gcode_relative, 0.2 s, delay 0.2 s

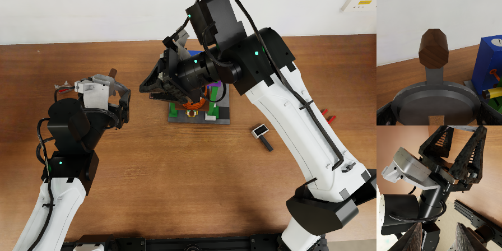R 319 97 360, 0 84 -55, -6 -55 -83, 30. L 390 205 241, 91 -25 -33, -27 -96 -3, 71. Camera 70 30 787, 37 -2 -93, -3 -100 1

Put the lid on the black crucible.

T1 G91 G1 X0.0 Y0.0 Z0.0 A0.0 B0.0 C0.0 S30.2
T2 G91 G1 X-10.6 Y-7.0 Z4.8 A0.5 B-3.1 C-1.6 S30.4
